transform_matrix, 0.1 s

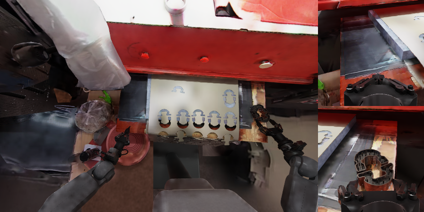R 351 -540 22, 78 12 -62, 14 -99 -1, 80. L 315 315 32, 77 -28 -58, -35 -94 -1, 0. Camera 311 128 886, 16 0 -99, -1 -100 0
right matrix: 0.613 0.139 0.778 0.351 0.076 -0.990 0.117 -0.540 0.786 -0.013 -0.617 0.022; gripper: 0.080
left matrix: 0.538 -0.351 0.766 0.315 -0.209 -0.936 -0.282 0.315 0.817 -0.008 -0.577 0.032; gripper: 0.000

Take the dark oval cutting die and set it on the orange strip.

right matrix: 0.613 0.139 0.778 0.353 0.081 -0.990 0.113 -0.540 0.786 -0.007 -0.618 0.017; gripper: 0.039
left matrix: 0.550 -0.352 0.758 0.308 -0.212 -0.936 -0.281 0.318 0.808 -0.006 -0.589 0.022
